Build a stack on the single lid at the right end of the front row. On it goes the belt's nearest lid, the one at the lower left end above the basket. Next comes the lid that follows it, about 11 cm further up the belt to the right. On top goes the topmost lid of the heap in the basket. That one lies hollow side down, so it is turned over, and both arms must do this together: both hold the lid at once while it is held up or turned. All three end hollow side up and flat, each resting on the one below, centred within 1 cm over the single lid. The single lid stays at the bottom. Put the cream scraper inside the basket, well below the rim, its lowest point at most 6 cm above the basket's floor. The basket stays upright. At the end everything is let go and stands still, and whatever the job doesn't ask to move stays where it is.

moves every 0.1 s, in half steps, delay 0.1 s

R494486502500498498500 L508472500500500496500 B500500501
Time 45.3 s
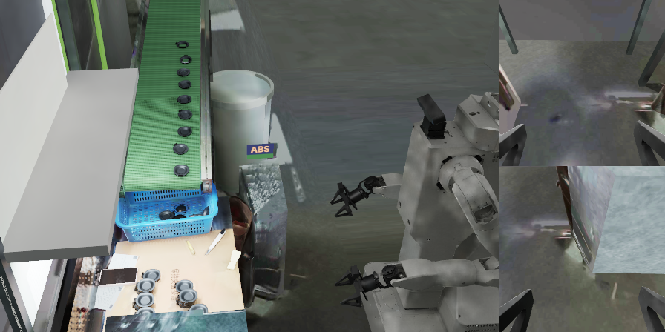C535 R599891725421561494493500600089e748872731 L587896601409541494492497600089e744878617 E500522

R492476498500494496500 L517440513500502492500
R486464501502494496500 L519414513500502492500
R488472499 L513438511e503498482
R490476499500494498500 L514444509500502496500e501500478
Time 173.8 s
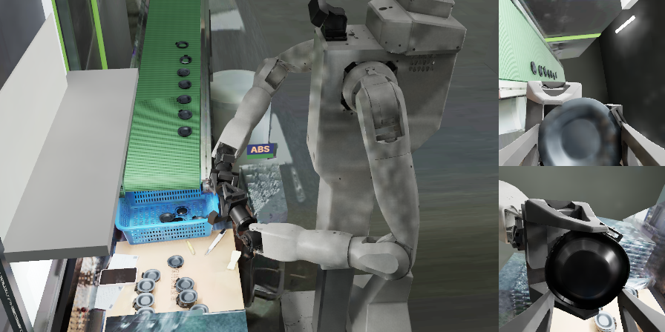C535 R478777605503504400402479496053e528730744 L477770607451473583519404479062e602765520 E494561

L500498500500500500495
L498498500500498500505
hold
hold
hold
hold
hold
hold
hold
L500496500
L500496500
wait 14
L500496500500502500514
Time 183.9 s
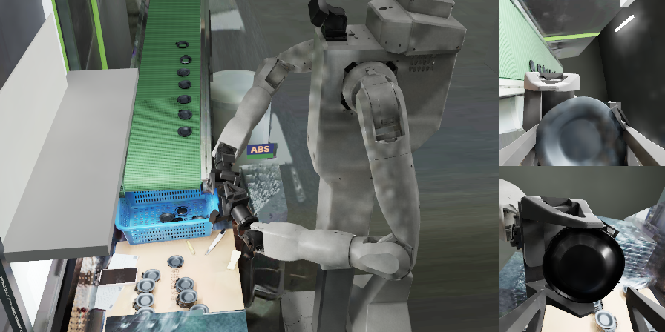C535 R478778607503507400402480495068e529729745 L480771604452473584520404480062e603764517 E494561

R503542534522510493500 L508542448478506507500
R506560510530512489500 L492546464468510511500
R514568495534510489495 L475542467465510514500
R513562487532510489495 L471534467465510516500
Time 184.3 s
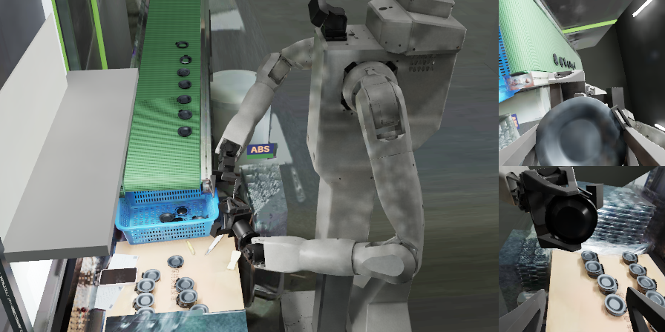C535 R478790613496526404401487501066e532727748 L480781594457487589526403498062e601759509 E494561

R511560487532510489495e505520486 L473536471465512516500
R513560487532510491500e507524484 L475540471465512514500
R515564487530512489500 L473538469467510515500
R525572487531510487500 L473536469467510515500
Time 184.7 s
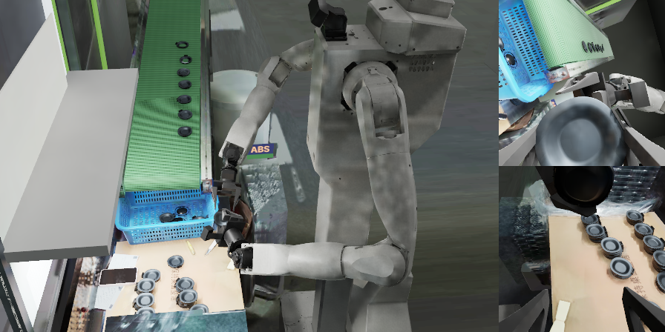C535 R479803612490549413401493507062e531730745 L476790589465506594536408519062e592756503 E494561

R517568487531512487495 L473538469465512516500
R511562485532512489495 L471538469465510516500
R511564487532512489495 L467534467465510516500
R515566487532510489500e500538458 L469534469467510515500
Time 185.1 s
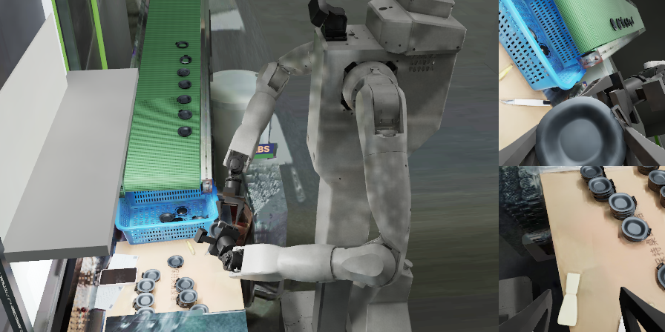C535 R481818611487569429401498515056e530735739 L472799583471526592546419537062e585752499 E494561

R515566487532510489500e502542454 L471536469465510516500
R521570485529512487500 L471536469465510516500
R519570483527510487500 L471534469467510515500
R513570481526508489500 L469532469469510515500
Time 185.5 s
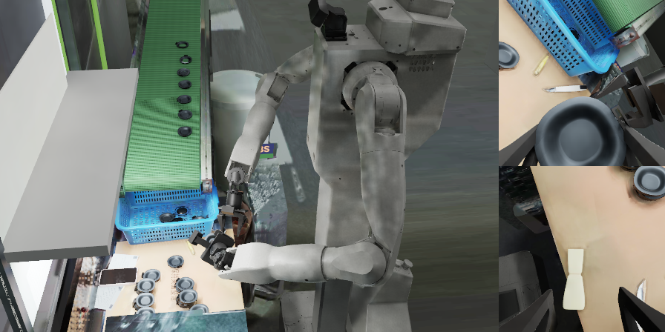C535 R483832610488584447403502524055e529742731 L468809578475545586557435551062e578750496 E494561

R509550484516506493500 L475518479478506511500
R507550480506502498495 L477518479478506511500
R505560480 L477528477475508513500
R504552492 L481524481478506509500
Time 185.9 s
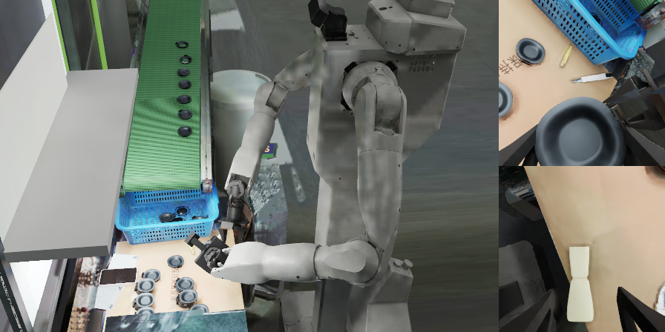C535 R483843608489588454404502527050e528747723 L465815573476558578564449557062e574748495 E494561

R506522496 L477520479478506511500
R506498492 L475530475471508513500
R502496494 L471538467465510516500
R500496494 L469534469467510515500
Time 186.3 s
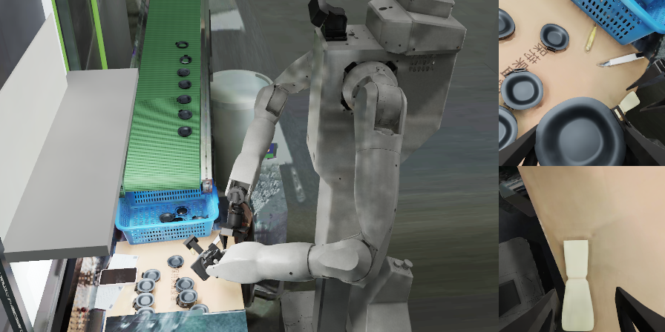C535 R483847608489588454404502527050e528749721 L461823569475570567571466562062e569747495 E494561

R502496494 L467532471467510515500e474500509
R502496496 L467534471467510515500e477502513
L471538477467510515500
L475536481469510513500
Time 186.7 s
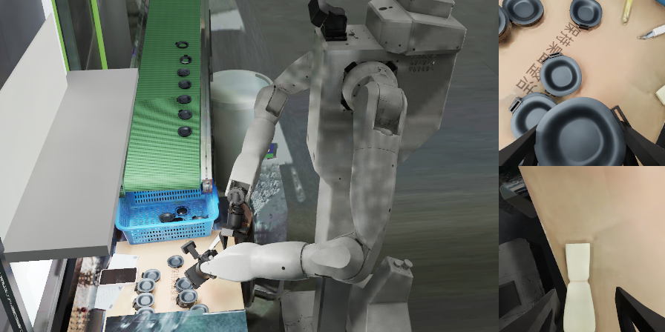C535 R483847607489588454404502527050e528749721 L456831562472582550578489562062e565747496 E494561

L481518489480506509500
L478510501492504504500
L480514509494502502500
L478516511494502504500
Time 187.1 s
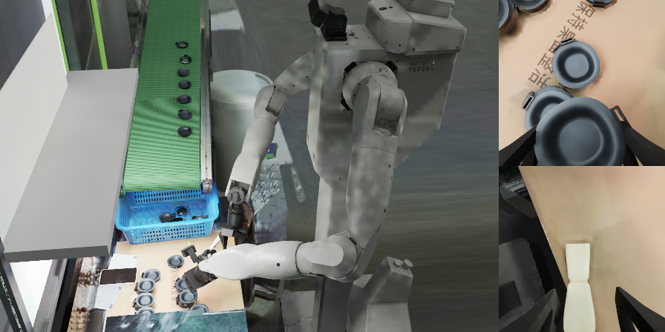C535 R483847607489588454404502527050e528749721 L453837559470586542580498560062e562748498 E494561

L487514517
L491510514498502502500
L488508507
L486506507
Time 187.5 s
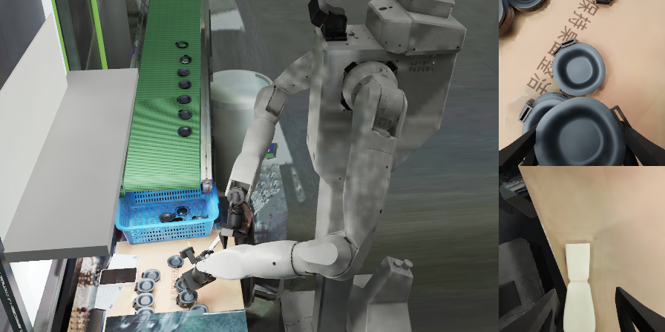C535 R483847607489588454404502527050e528749721 L452840562470586541580500560062e560750501 E494561

L486506509496502504500
L488506511
L492500510
L494494504
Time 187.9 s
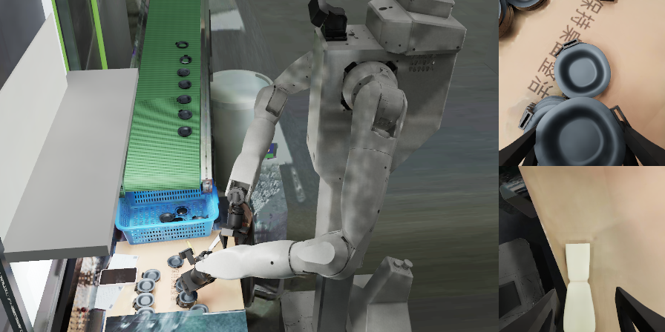C535 R483847607489588454404502527050e528749721 L451842563469587539581502559062e559750503 E494561

L494492502
L494494502
L494494502
L496494500
L498496500
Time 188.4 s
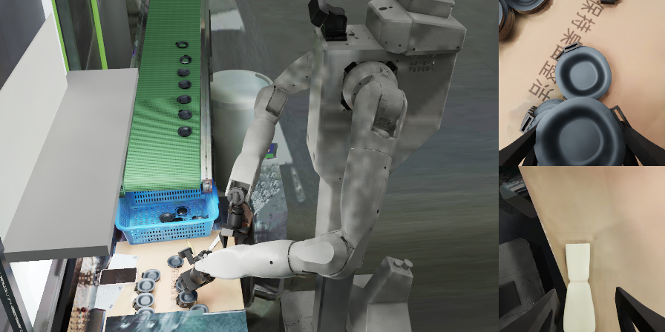C535 R483847607489588454404502527050e528749721 L450842563469586539581502559062e558751503 E494561

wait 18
R500500498 L498498506
R500502498500500498500 L494500510
R500502494 L491500514
R502504492 L491498516
R502504492 L491498518
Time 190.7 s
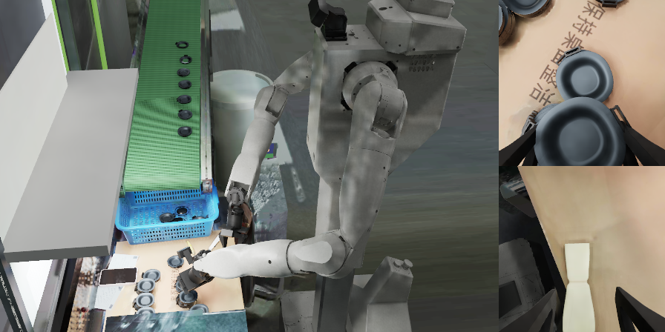C535 R483848607490588454404503527050e528749720 L448842565469586539581502559062e557751505 E494561

R504504492500500498500 L491500516
R504502494 L494500510
R506504496 L494498510
R506504496500498496500 L494500510
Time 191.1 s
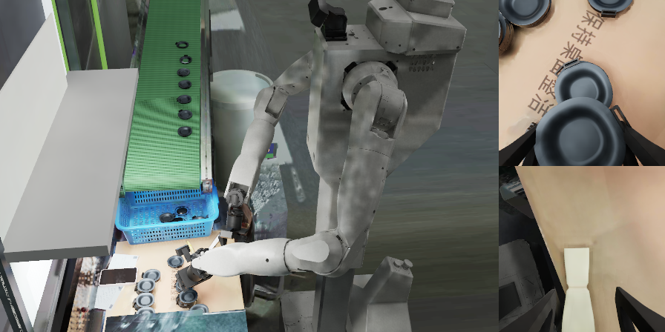C535 R483848606490588454404503527050e527750719 L447842567469586540581502559062e555752507 E494561

R506506494 L491500514
R504506494e508508492 L491498518
R502504492e510508492 L491498516
R506506492498500496500 L491498514
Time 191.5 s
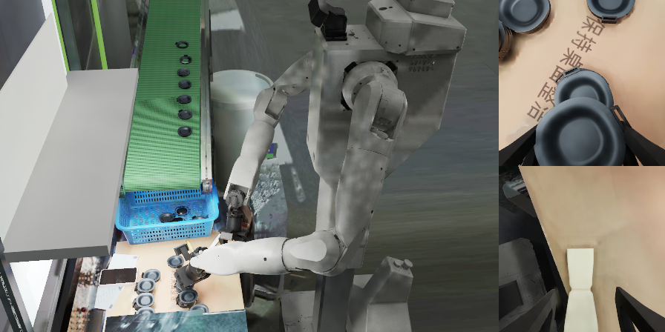C535 R483849605491588453404504526050e528750718 L445843569469586540581502559062e554753508 E494561

R508504496 L496500508
R504504496 L496500510
R504504494 L495500512
R506506494 L493500514
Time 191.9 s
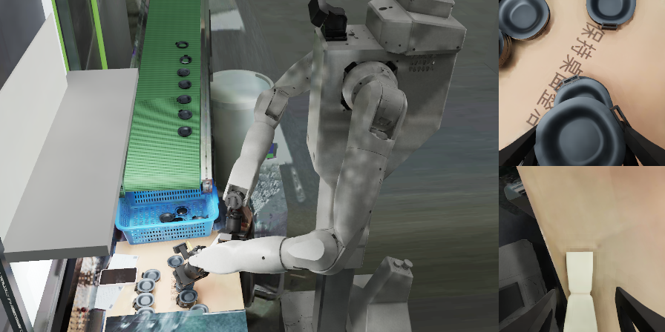C535 R483851605492588453404505526050e528751717 L444844571469586540581502559062e553753510 E494561

R508506492 L491498516
R506508492 L491500514
R506508494 L491500514
R506508494 L493504512
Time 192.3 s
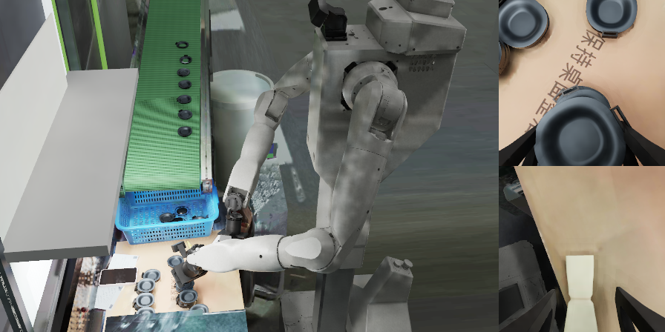C535 R483852604493588453404506526050e528752715 L442844573469586540581502559062e551754512 E494561

R506508494 L495506512
R506508496 L496508510
R506506494 L498510506
R506506494 L498512504
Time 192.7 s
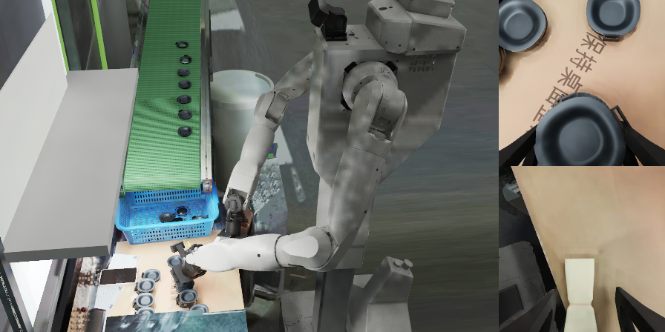C535 R483853603493588453404506526050e528752714 L442846574469587539581502559062e550755514 E494561

R504508496 L498512504
R506508496 L500510504
R506508498 L500508504
R506506498 L500504504
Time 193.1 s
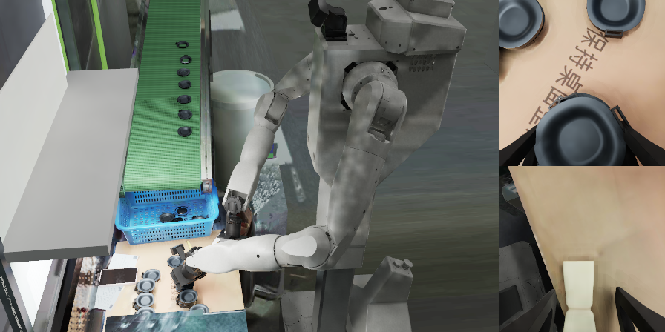C535 R483855603493588453404506526050e528753713 L442849574469587539581502559062e549755516 E494561

R506506498 L500502502
R508504498
R506504498
R506504498 L500498504
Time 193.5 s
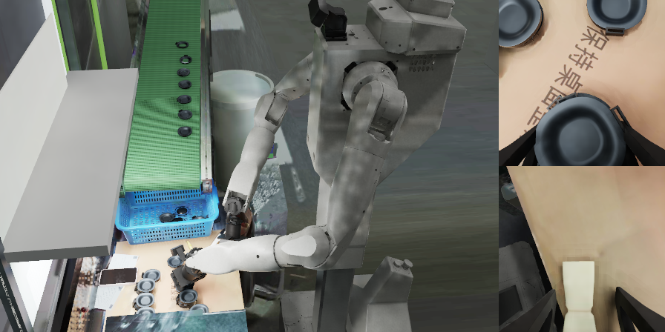C535 R483856603493588453404506526050e528753713 L442850574469587539581502559062e549756516 E494561

R506506498e510506494 L500498504
R506506498e512506493
R510506498
R500500500 L500500500
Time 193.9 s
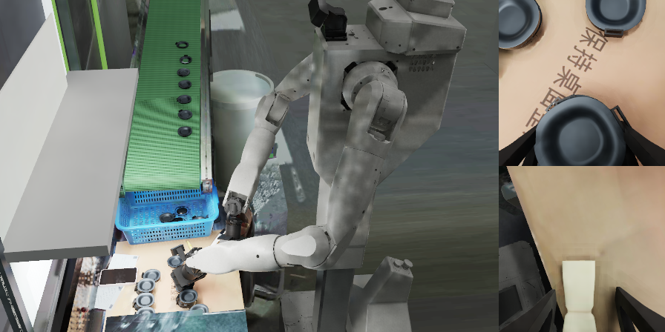C535 R483856603493588453404506526050e529754712 L442850575469587539581502559062e549756517 E494561

hold
R500498500
R500496502
R500498502
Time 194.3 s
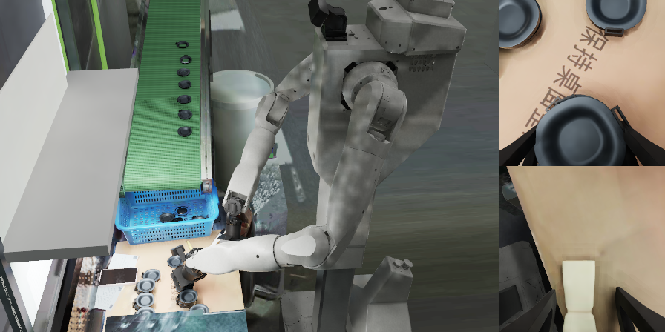C535 R483856603493588453404506526050e529754712 L442850575469587539581502559062e549756517 E494561

R502498500500500500495 L500496502500500500514
R500498500500500500495 L500498502500500500512
R500498500500500500490 L500498500500500500508
R502498500500500500490
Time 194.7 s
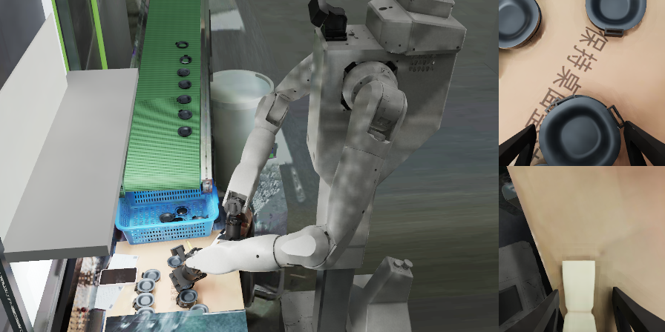C535 R483856603493588453404506526041e529754712 L442850575469586539581502559073e549756517 E494561

R502498500500500500490
R500498500500500500490
R500498500500500500490
R500496500500500500490
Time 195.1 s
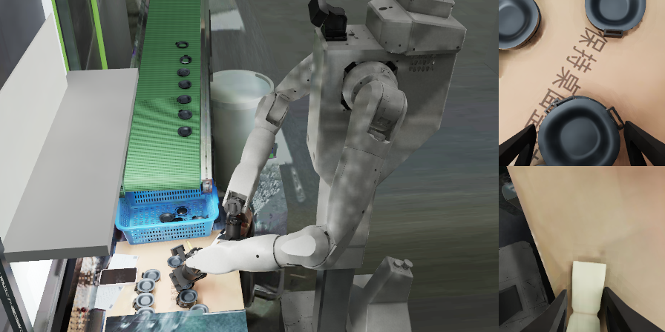C535 R483856603493588453404506526030e529754712 L442850575469586540581502559073e549756517 E494561

R500498500500500500495
R500498500500500500495
R492454502502508500495 L504464494
R484412505504516500505 L509430488
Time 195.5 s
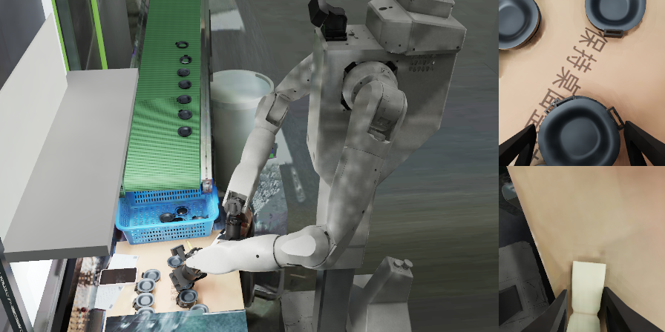C535 R483855603493588454404506527030e530754713 L442849575469587539581502559073e550755514 E494561

R470402505504526498500 L523404467
R459424516506534498500 L532400445
R455436518508538498500 L543404430
R473442513508536496500 L551410430
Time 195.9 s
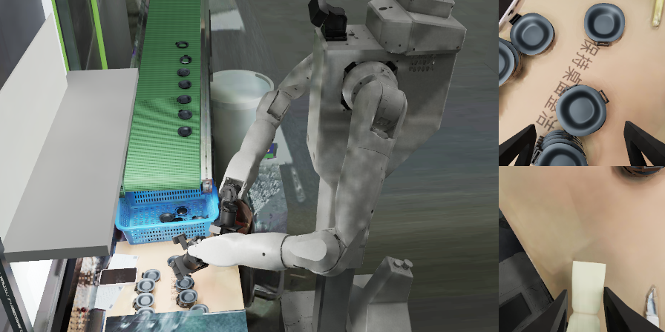C535 R472836604482590460413504549030e532754716 L446829568468586540581503558073e555749503 E494561

R474452509508534494500 L536448458
R466458508506532494500e503506486 L517482483
R472464497502522496500e484492491 L506500504
R456466502502516498500 L508502510
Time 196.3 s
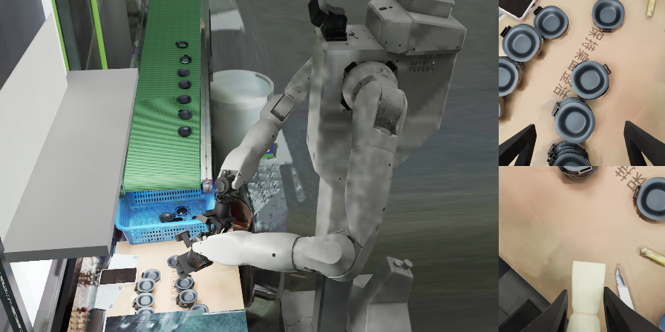C535 R469830608479593469426506567030e535757714 L449821562467586539581504559073e560744495 E494561

R430462511504520502500 L508502506
R421464513504524502500 L506502502
R458478502502514500500e464478494
R462488502502510498500e454470496
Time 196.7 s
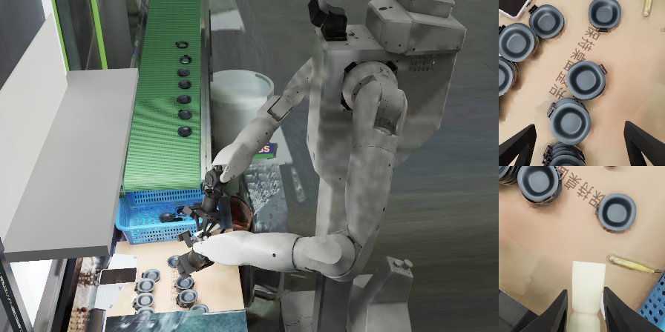C535 R456825610474593475436503577030e531756711 L450822562468586539581503559073e560744495 E494561

R436480511502512498500 L500496500
R405472524504518504500
R433476515504512504500 L500496500
R450484506502510500500e456468492
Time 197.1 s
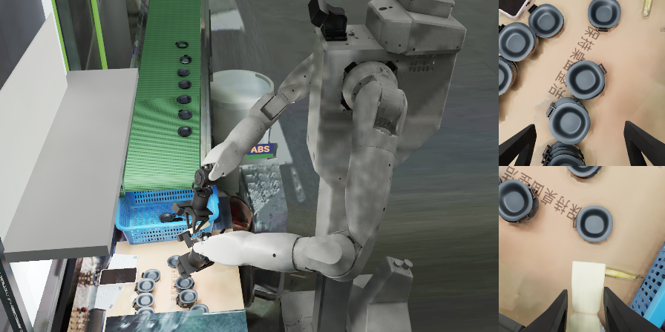C535 R443822614471593480444500583030e524752709 L450822562468586539581503559073e560744495 E494561

R446484500502512496500e447462486
R425482513504518498500
R423466515502514506500
R439472517500512504500e460464498
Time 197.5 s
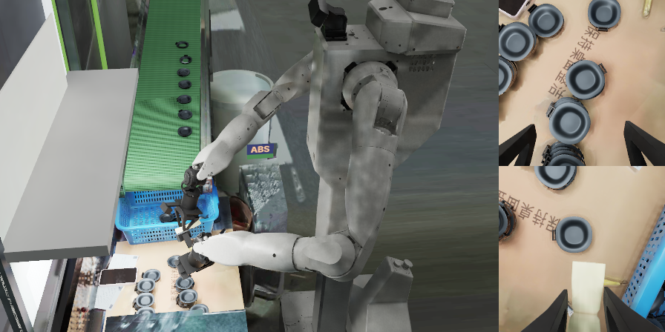C535 R433820616471594484452500588030e518748706 L450822562468586539581503559073e560744495 E494561

R449486526504516498500e460462500
R434484545506520498500
R443476530504514504500
R470482539502512502500
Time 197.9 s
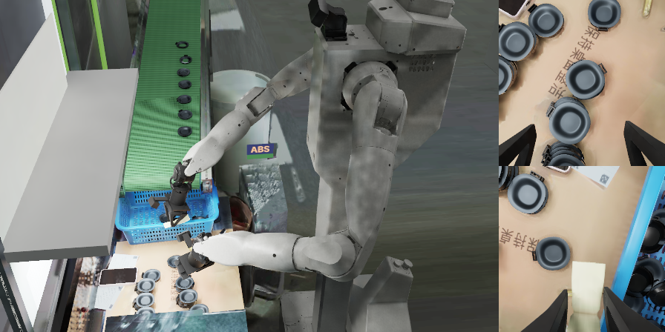C535 R425820622471595489461499592030e513744706 L450822562468586539581503559073e560744495 E494561

R486488557502514500500e486464539
R487492573502516498500e486458549
R479490569506512500500
R469478567504514504500
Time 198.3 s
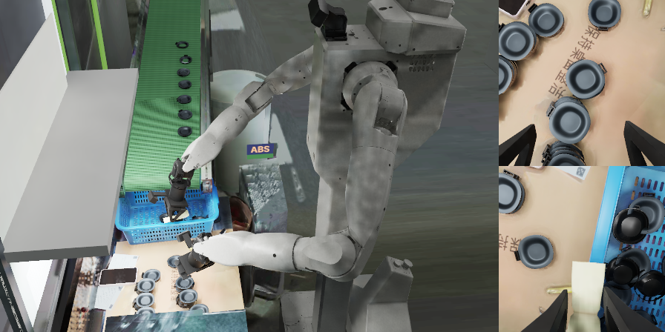C535 R424820632471596493469498595030e511740711 L450822562468586539581503559073e560744495 E494561

R485484561502514502500e494470536
R496494556502512500500e494466538 Le494488494
R492492556504510500500 Le494488494
R482496543502508502500 L496494496
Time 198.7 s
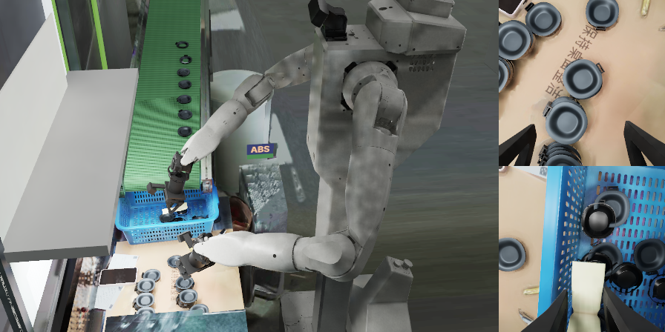C535 R423820641471596496476496597030e511736716 L452824563470587539581501559073e560744495 E494561

R489508520 L492492496
R496518510e486480501 L494492498
R500516502e482478501 L498496500
R494504502500502500500
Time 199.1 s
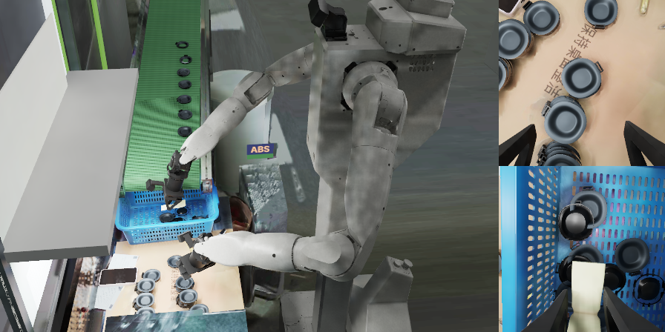C535 R424825645472596498477496597030e510735718 L451823563469587539581502559073e560744495 E494561

R480494507
R486500503
R496506500e488484497
R498504496e486482499
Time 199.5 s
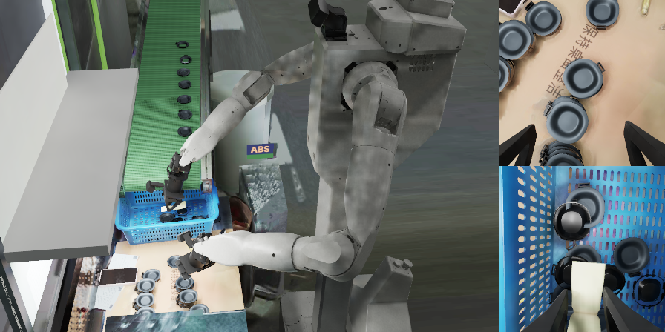C535 R422826647470595498480495598030e509733718 L450823562469587539581502559073e560743494 E494561

R494494496
R488486497
R492488496
R494492496
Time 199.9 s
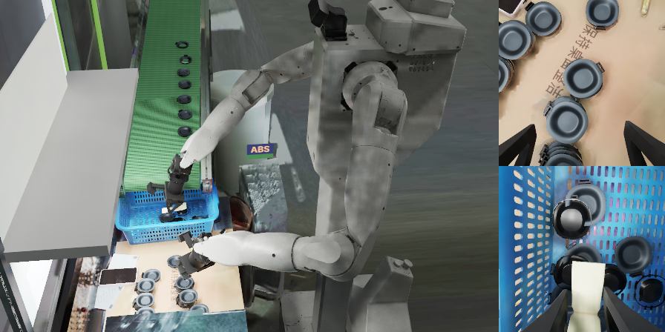C535 R422827647471596499479495598030e508732718 L450823562469587539581502559073e560743494 E494561

R496494496
R496494498
R498494498
R500496500
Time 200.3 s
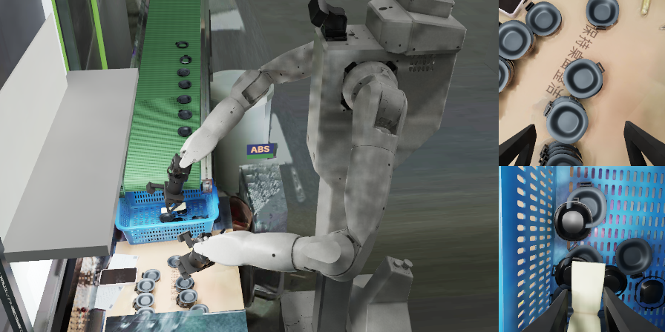C535 R421827647470595498479495598030e508732717 L450823562469587539581502559073e560743494 E494561

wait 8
R500528500
R500558498
R502556498
R514564493
